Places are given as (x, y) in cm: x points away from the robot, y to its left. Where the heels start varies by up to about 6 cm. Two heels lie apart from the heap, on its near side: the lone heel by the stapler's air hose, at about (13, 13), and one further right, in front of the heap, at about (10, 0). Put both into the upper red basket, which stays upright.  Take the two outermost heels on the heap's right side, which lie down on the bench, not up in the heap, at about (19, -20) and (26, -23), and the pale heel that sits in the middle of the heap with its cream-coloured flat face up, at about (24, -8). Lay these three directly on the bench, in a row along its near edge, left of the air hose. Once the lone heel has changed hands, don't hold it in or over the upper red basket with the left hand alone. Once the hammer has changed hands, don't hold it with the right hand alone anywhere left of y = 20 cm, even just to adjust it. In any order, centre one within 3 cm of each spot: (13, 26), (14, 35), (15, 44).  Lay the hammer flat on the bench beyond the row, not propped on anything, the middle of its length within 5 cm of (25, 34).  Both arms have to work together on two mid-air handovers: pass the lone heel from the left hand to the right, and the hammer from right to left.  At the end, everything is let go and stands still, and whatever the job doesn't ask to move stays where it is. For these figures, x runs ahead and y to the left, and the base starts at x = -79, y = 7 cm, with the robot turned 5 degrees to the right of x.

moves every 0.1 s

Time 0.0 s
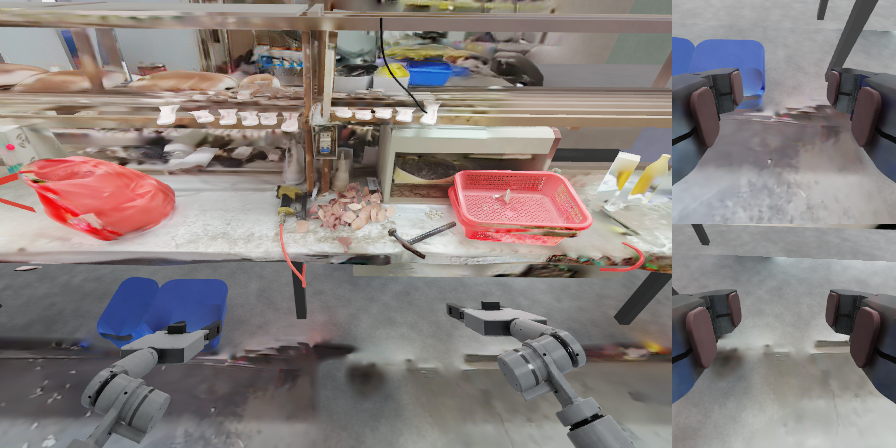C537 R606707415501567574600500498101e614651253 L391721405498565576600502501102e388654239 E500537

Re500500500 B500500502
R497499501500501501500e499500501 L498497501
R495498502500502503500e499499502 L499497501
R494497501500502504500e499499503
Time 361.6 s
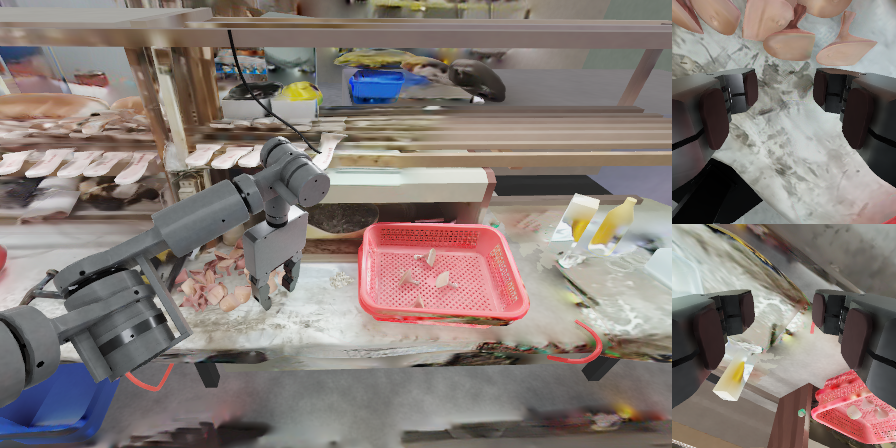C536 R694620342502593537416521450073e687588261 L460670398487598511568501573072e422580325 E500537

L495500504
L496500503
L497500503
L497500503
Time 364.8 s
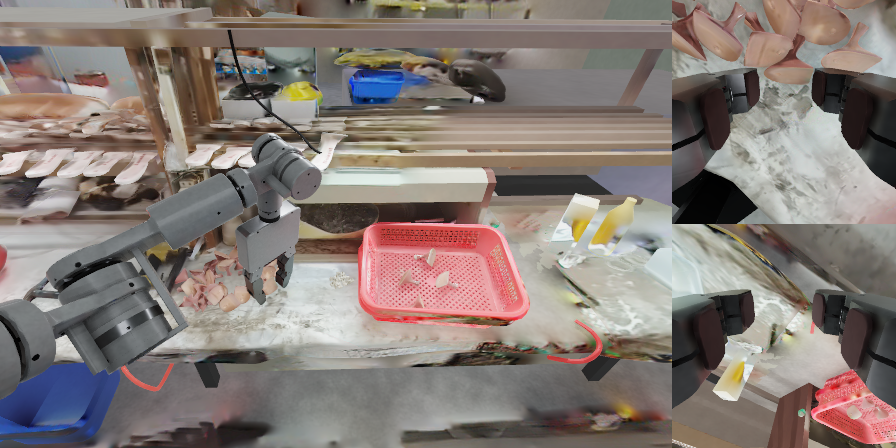C536 R694620342502593537416521450073e687588261 L456670402487598511568501573071e421578326 E500537

hold
hold
hold
hold
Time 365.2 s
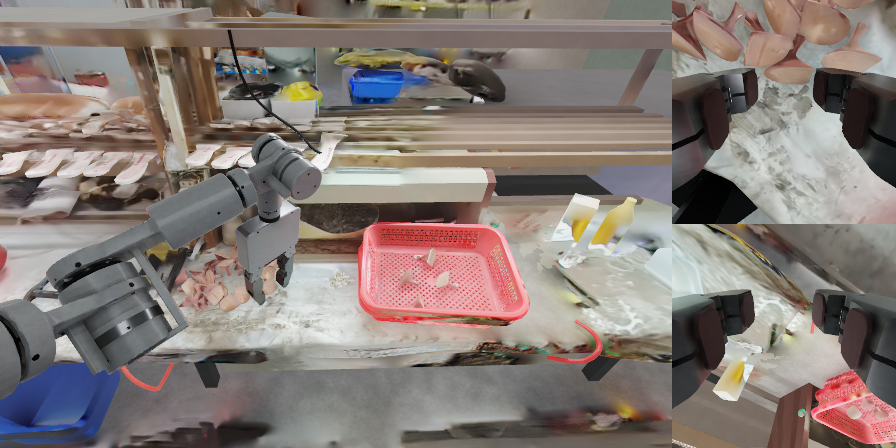C536 R694620342502593537416521450073e687588261 L456670402487598511568501573072e421578326 E500537

hold
hold
hold
hold
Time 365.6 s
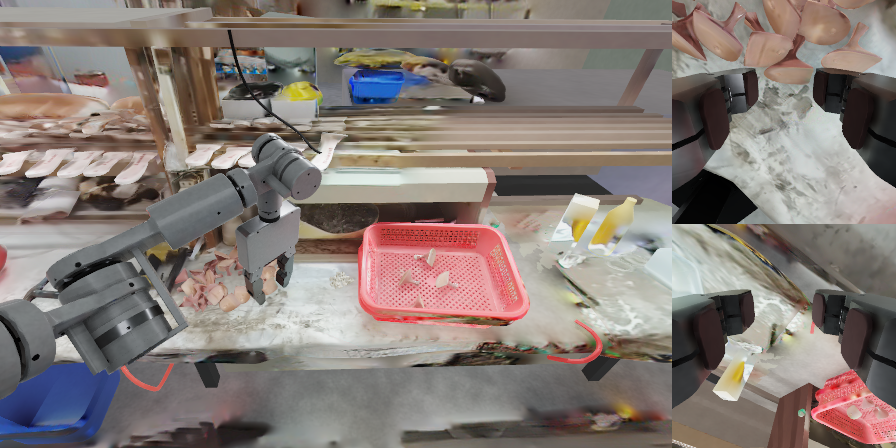C536 R694620342502593537416521450073e687588261 L456670402487598511568501573071e421578326 E500537

hold
hold
hold
hold
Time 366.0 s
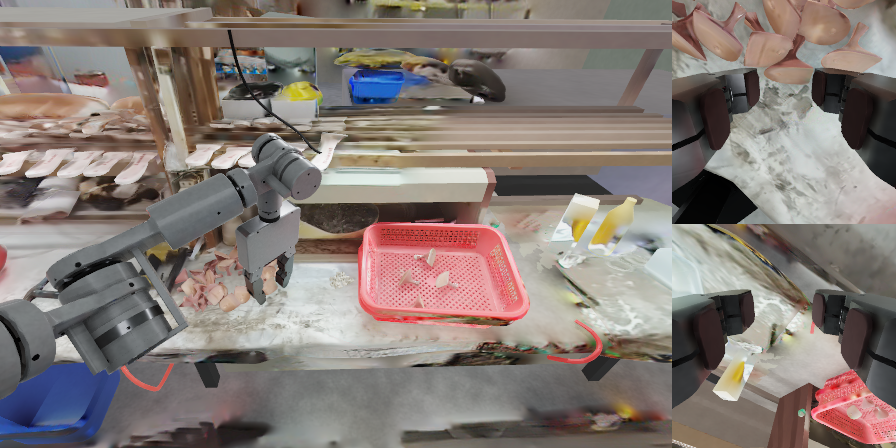C536 R694620342502593537416521450073e687588261 L456670402487598511568501573071e421578326 E500537

hold
hold
hold
hold
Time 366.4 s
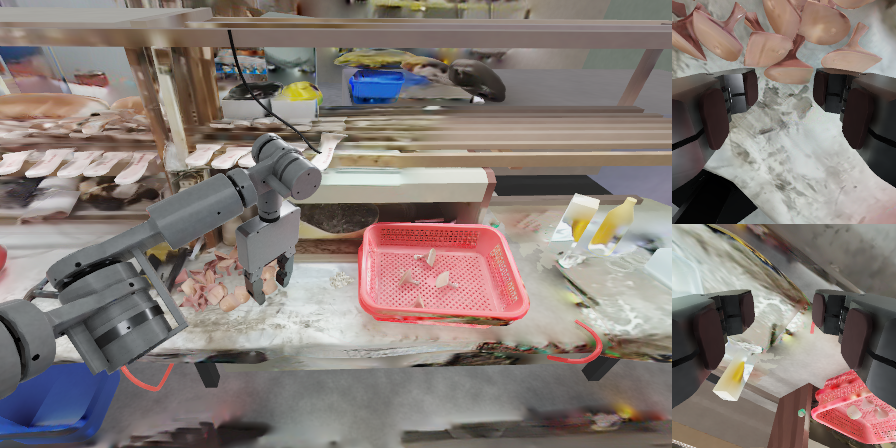C536 R694620342502593537416521450073e687588261 L456670402487598511568501573072e421578326 E500537

hold
hold
hold
hold
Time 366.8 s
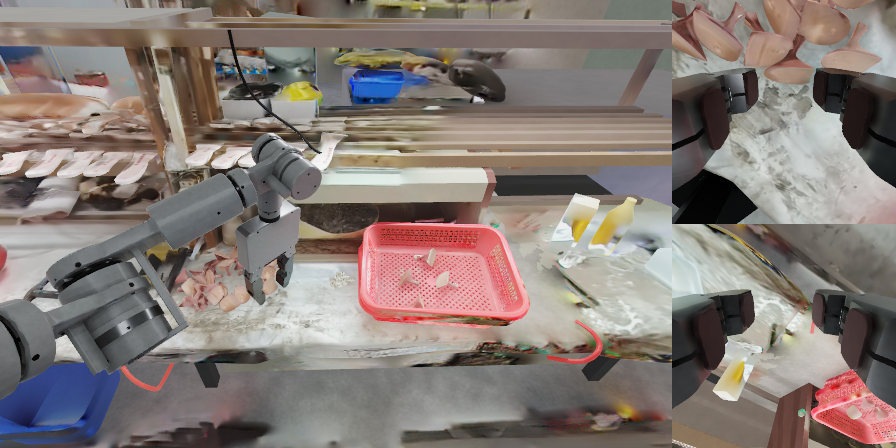C536 R694620342502593537416521450073e687588261 L456670402487598511568501573071e421578326 E500537

hold
hold
hold
hold
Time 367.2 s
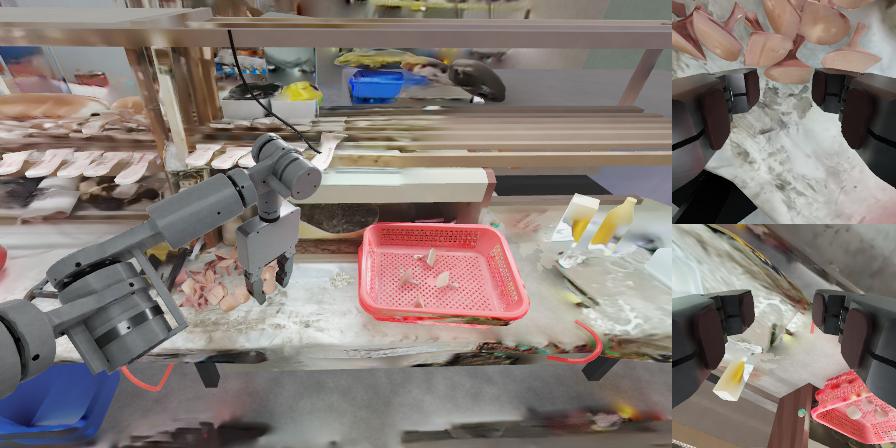C536 R694620342502593537416521450073e687588261 L456670402487598511568501573071e421578326 E500537

hold
hold
hold
hold
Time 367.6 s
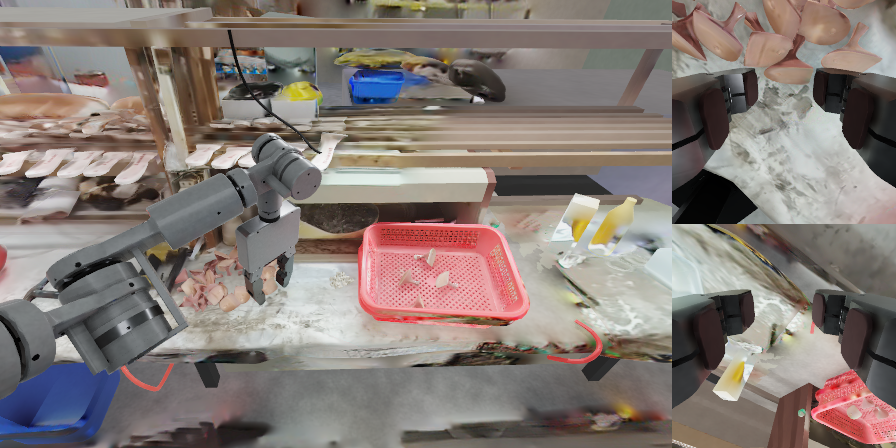C536 R694620342502593537416521450073e687588261 L456670402487598511568501573072e421578326 E500537

hold
hold
hold
hold
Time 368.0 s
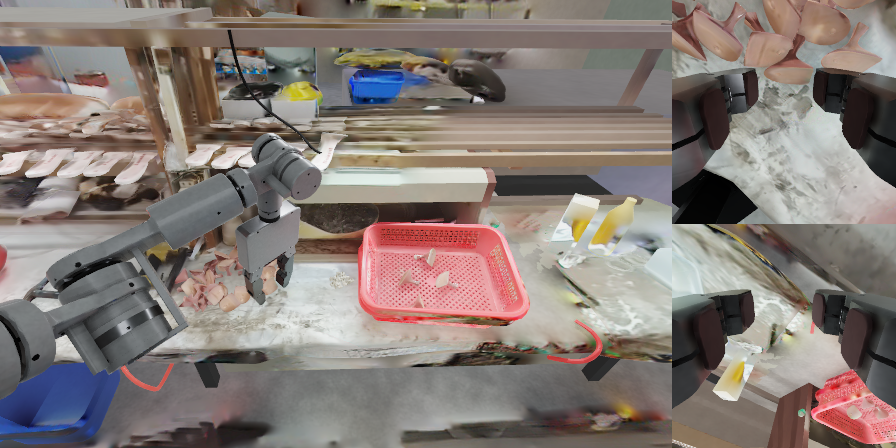C536 R694620342502593537416521450073e687588261 L456670402487598511568501573071e421578326 E500537

hold
hold
hold
hold
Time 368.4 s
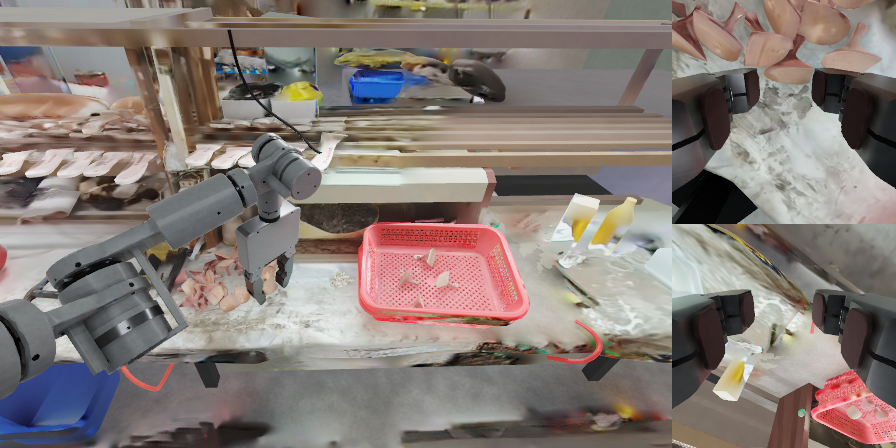C536 R694620342502593537416521450073e687588261 L456670402487598511568501573071e421578326 E500537

hold
hold
hold
hold
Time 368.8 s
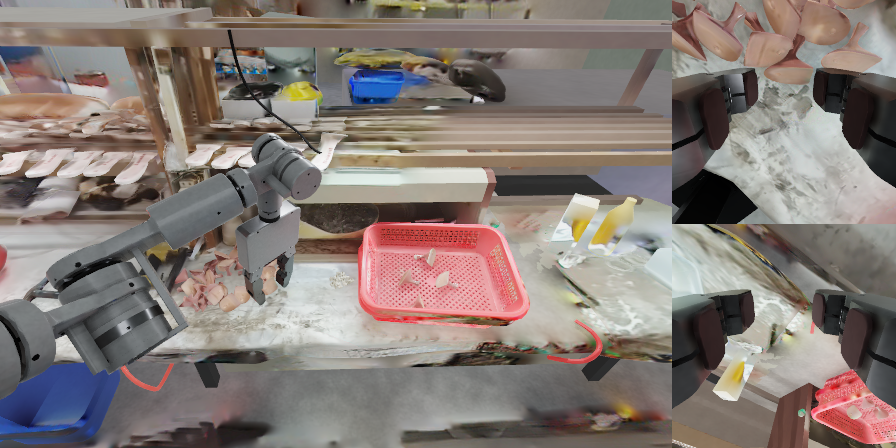C536 R694620342502593537416521450073e687588261 L456670402487598511568501573072e421578326 E500537

hold
hold
hold
hold
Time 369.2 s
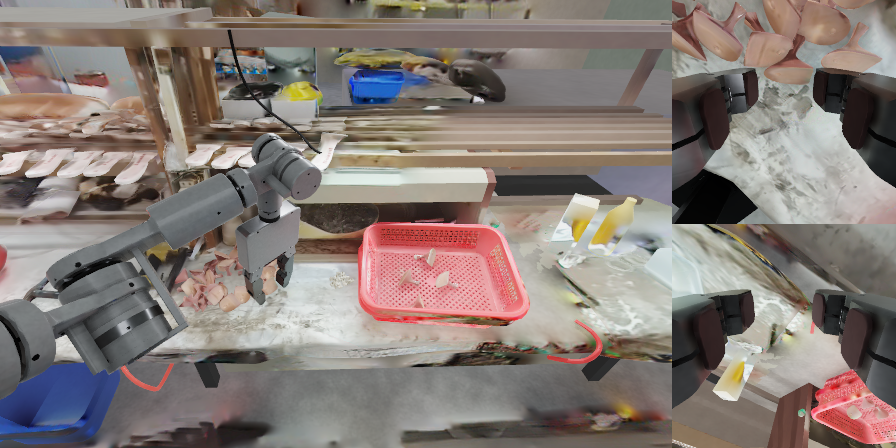C536 R694620342502593537416521450073e687588261 L456670402487598511568501573071e421578326 E500537

hold
hold
hold
hold
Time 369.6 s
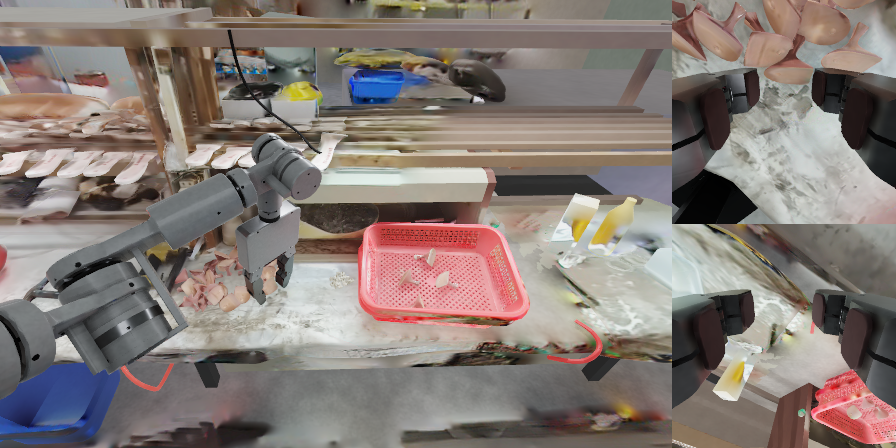C536 R694620342502593537416521450073e687588261 L456670402487598511568501573071e421578326 E500537

hold
hold
hold
hold
